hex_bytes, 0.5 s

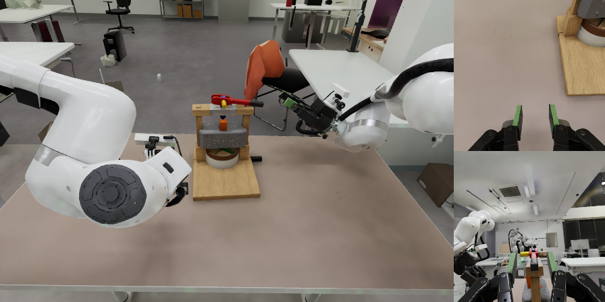R 185 321 685, -85 -51 -8, -10 1 99, 41. L -148 458 434, -7 71 70, 100 0 10, 40. Camera 563, 2 61 79, 100 -3 0

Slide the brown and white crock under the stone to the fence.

done
